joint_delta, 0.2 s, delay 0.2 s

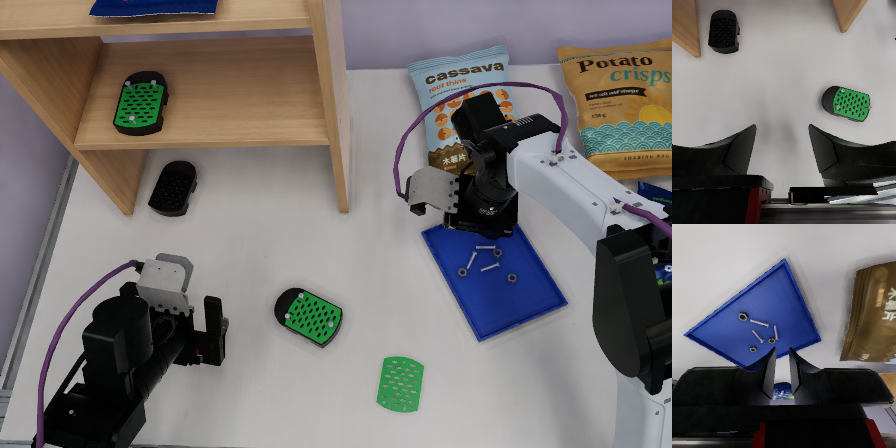R joints 21 121 93 -56 -5 -63, 390 -174 55, 8 13 -99, 99 -11 7, 20. L joints -12 37 16 -14 -1 -1, 233 260 87, 81 -14 -58, -17 -99 0, 82. Camera -14 -12 852, 46 9 -88, 4 -100 -8

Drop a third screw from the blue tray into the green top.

R496525509456540475501
